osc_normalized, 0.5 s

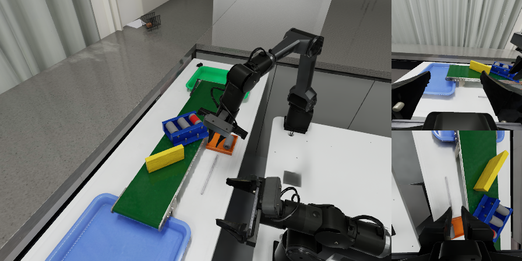R 265 62 154, 26 20 -94, 96 -18 23, 20. L 178 284 197, 100 -2 -7, -2 -100 0, 100. Camera 152 588 683, 23 -70 -67, -95 -31 0

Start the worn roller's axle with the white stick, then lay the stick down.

[-0.028, -0.068, -0.233, -0.180, 0.088, 0.083, 0.60, 0.000, 0.000, 0.000, 0.000, 0.000, 0.000, -1.00]
